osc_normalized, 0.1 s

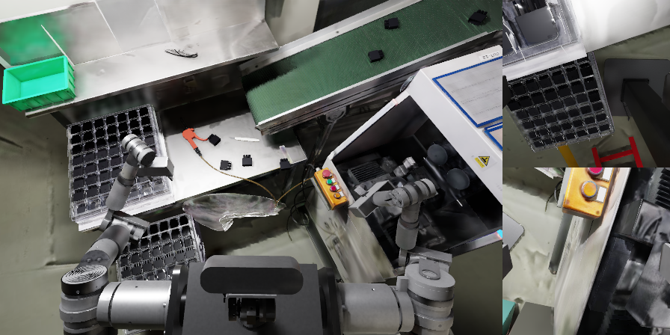R 377 -411 238, 32 3 -95, 62 -76 18, 80. L 472 401 217, 1 -2 -100, 2 -100 2, 80. Camera 10 -6 1275, 44 2 -90, 1 -100 -2

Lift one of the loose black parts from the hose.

[0.000, 0.000, 0.000, 0.000, 0.000, 0.000, -0.99, 0.107, -0.127, -0.095, -0.004, -0.042, 0.021, -1.00]
